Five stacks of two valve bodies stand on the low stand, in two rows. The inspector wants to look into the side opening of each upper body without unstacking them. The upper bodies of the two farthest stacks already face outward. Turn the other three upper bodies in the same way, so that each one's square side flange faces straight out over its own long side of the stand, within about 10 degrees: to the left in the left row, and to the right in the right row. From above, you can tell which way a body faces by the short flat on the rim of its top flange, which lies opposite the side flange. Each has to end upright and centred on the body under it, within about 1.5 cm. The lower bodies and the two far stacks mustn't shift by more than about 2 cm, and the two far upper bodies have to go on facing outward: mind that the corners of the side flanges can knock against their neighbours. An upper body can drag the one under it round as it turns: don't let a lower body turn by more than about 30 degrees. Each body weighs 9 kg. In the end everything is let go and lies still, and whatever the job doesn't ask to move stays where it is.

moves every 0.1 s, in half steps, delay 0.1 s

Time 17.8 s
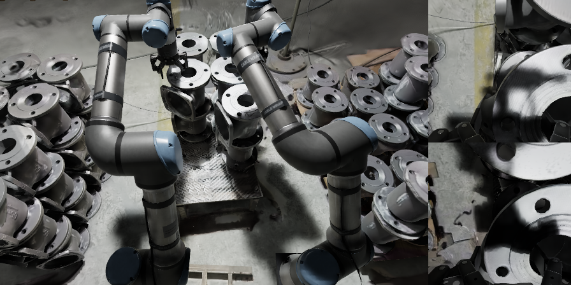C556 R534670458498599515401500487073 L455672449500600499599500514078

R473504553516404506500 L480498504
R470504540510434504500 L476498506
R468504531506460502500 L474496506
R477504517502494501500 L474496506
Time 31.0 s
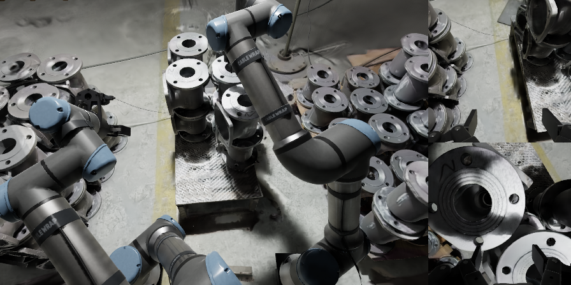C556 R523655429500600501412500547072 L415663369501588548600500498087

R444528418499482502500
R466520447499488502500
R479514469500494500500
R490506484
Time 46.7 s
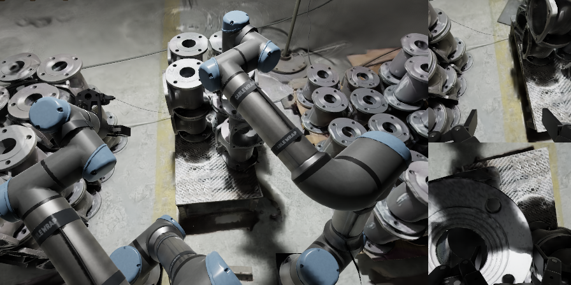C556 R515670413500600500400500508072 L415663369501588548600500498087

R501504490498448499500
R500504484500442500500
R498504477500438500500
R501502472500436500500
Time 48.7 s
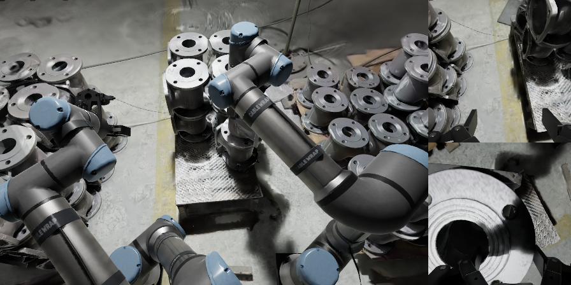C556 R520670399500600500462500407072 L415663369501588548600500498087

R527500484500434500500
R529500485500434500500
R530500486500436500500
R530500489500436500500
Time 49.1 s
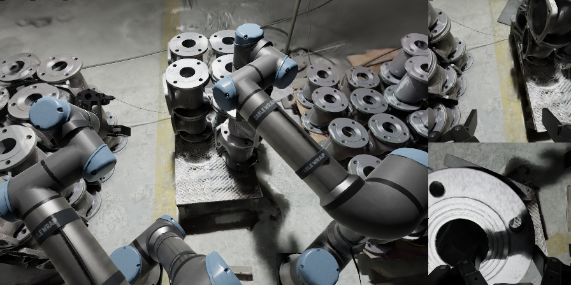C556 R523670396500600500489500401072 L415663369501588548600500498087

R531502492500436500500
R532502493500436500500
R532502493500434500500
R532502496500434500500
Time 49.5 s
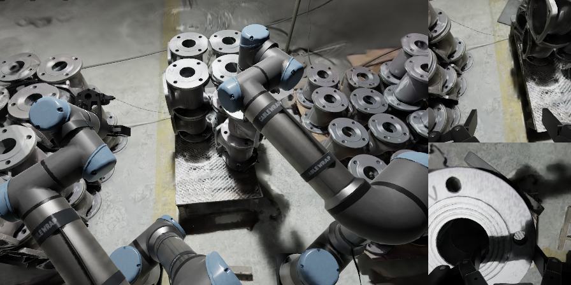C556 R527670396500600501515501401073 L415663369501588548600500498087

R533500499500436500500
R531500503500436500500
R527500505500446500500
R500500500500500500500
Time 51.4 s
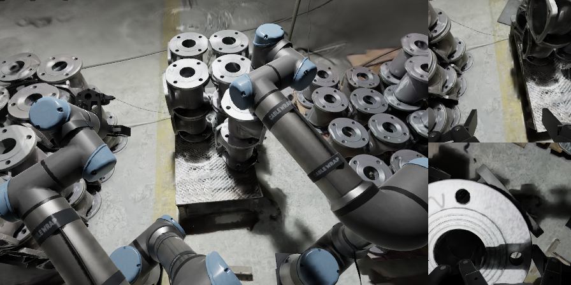C556 R537670397500600500561500421072 L415663369501588548600500498087

R511502518500442500500
R496502507500458500500
R495502503500462500500
R498502506500458500500
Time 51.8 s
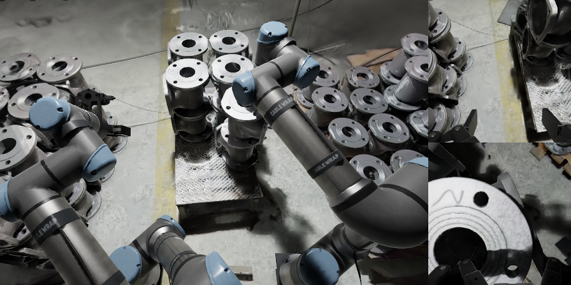C556 R539670399500600500577500436072 L415663369501588548600500498087

R502502510500452500500
R507502514500444500500
R511502518500440500500
R514502523500438500500
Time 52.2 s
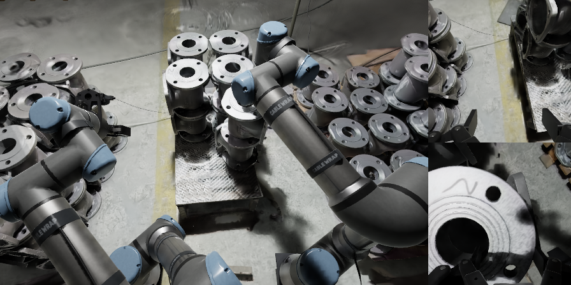C556 R539671400500600500589500455073 L415663369501588548600500498087

R515500526500436500500
R516500527500436500500
R516500530500434500500
R500500500500500500500
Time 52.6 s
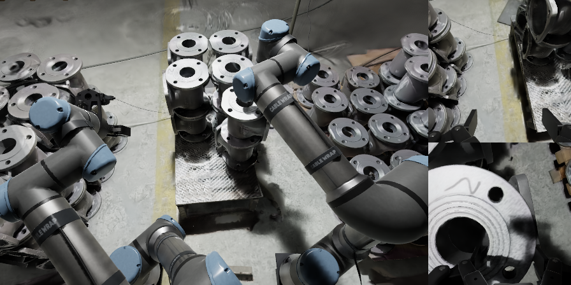C556 R540671402500600500596500473073 L415663369501588548600500498087

hold
R495500488500508500500
R495500488500508500500
R495500488
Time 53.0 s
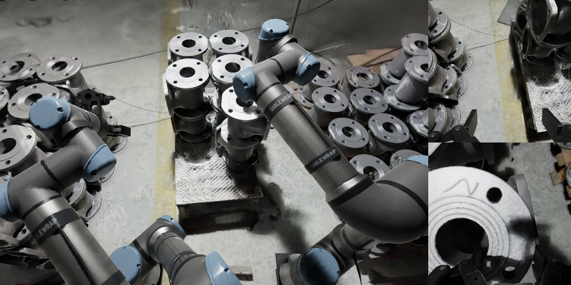C556 R540671402500600500597500475072 L415663369501588548600500498087

R495500490
R495500493
R497500495
R497500495
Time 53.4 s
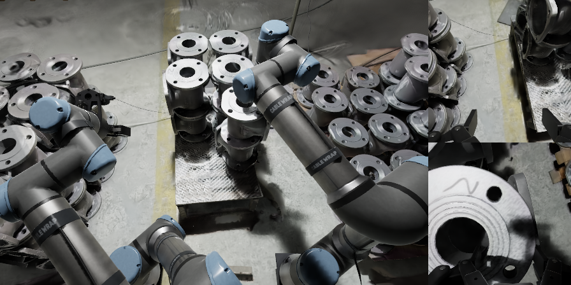C556 R540671401500600500596500473073 L415663369501588548600500498087

R498500496
R502500504
R506500511
R513500519499500502460
R518502528499500502460
R518502528500500500460
R513502522
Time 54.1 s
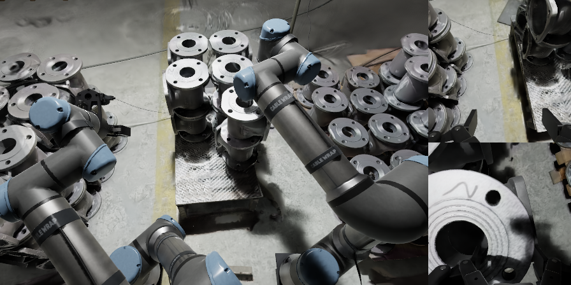C556 R541670402500600500596500473070 L415663369501588548600500498087

R516498519500490500460
R517498523500484500460
R517500526500476500460
R515500526500470500490
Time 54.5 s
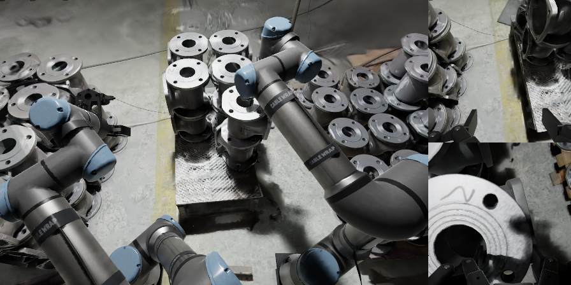C556 R542670404500600499597500477067 L415663369501588548600500498087

R512500523500472500490
R510500519500474500490
R507500514500484500514
R503500508500492500506
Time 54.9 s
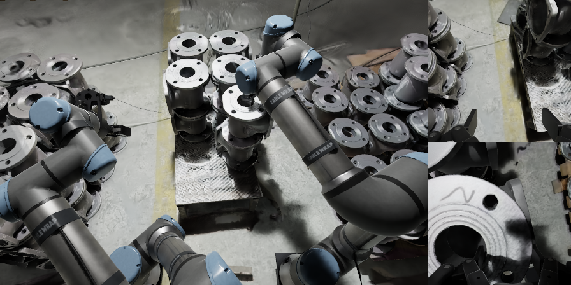C556 R543670406500600499599500487067 L415663369501588548600500498087

R503500505501496498506
R502500504501498498506
R503500503501500498505
hold
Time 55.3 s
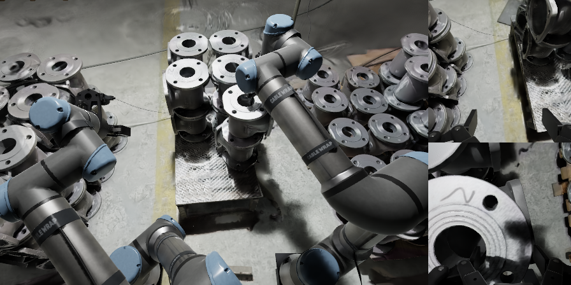C556 R544670407500600500600500490072 L415663369501588548600500498087

hold
hold
hold
R497484500499500502515
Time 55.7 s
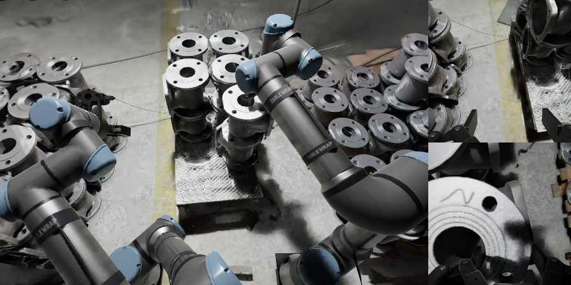C556 R544670407500600500599500490072 L415663369501588548600500498087

R496466499499500502515
R502426494499500502515
R508394488500500500515
R536390462
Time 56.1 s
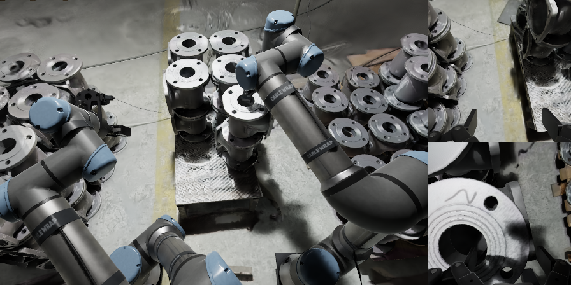C556 R544665407500600500599500490087 L415663369501588548600500498087

R564398439
R590428414
R611452395
R615478391
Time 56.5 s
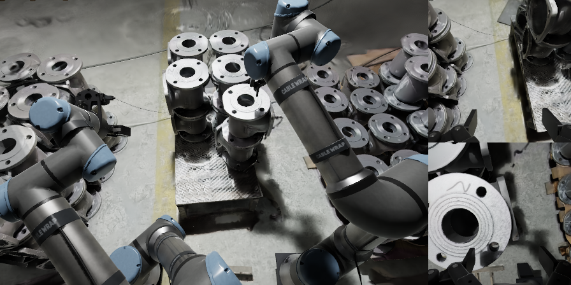C556 R551653400500600500599500490087 L415663369501588548600500498087

R614498392
R591506413
R572508432
R545506457
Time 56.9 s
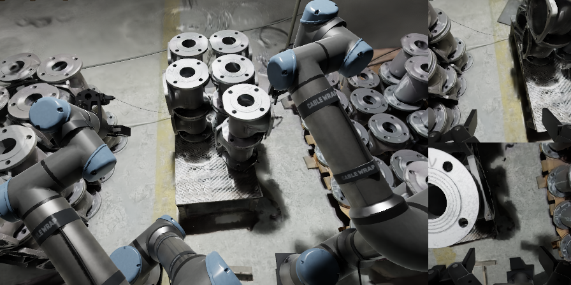C556 R563653389500600500599500490087 L415663369501588548600500498087

R528504474
R515502486
R508500491
R504500495
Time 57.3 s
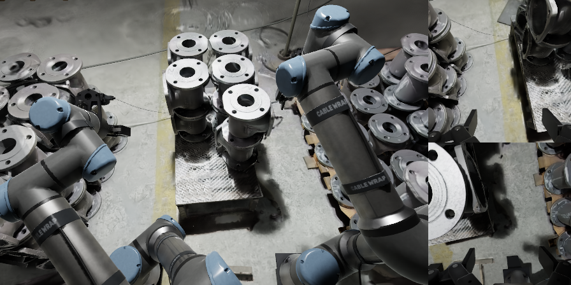C556 R567654385500600500599500490087 L415663369501588548600500498087

R503500497
hold
hold
hold
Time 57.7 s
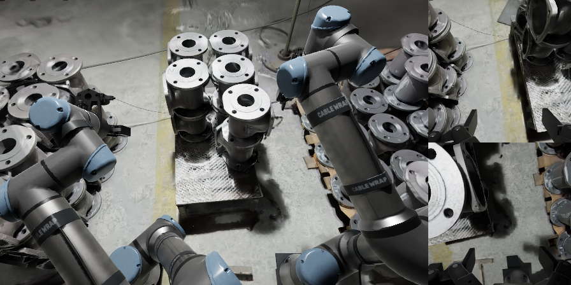C556 R567654385500600500599500490087 L415663369501588548600500498087

hold
hold
hold
hold
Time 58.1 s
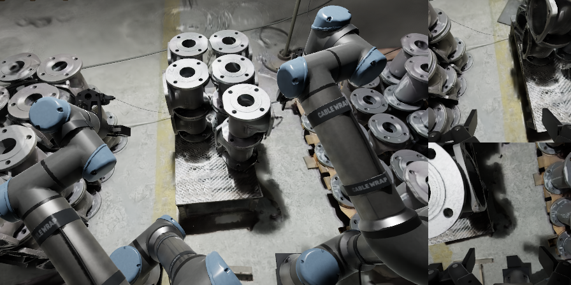C556 R567654385500600500599500490087 L415663369501588548600500498087

hold
hold
hold
hold
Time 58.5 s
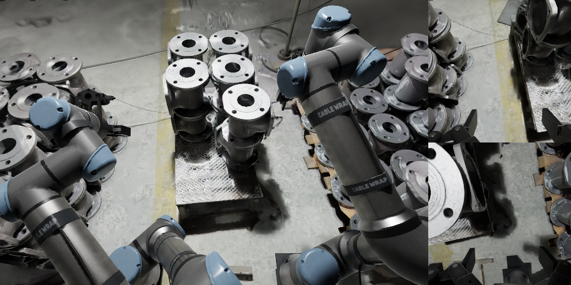C556 R567654385500600500599500490087 L415663369501588548600500498087

hold
hold
hold
hold
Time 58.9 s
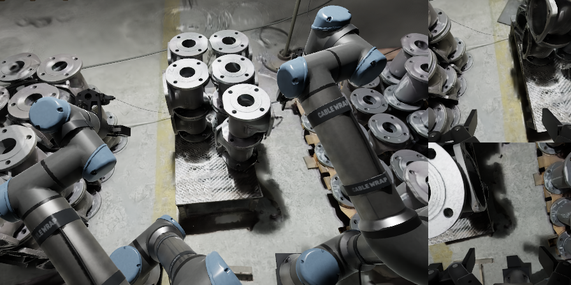C556 R567654385500600500599500490087 L415663369501588548600500498087

done
